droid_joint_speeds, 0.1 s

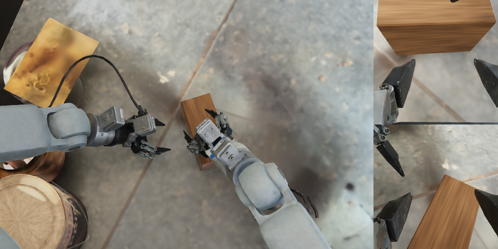R joints -53 64 -20 97 3 -29 -16, 429 75 190, 47 61 -64, 87 -46 20, 75. L joints 15 -29 72 -94 -53 2 10, 375 141 141, 30 -62 -73, -85 -52 9, 68. Camera 136 3 1329, 24 8 -97, 31 -95 0

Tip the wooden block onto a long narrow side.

[0.03, -0.07, 0.08, 0.20, 0.06, -0.18, -0.03, 0.26, 0.01, -0.01, 0.00, 0.01, 0.00, 0.00, -0.01, 0.31]
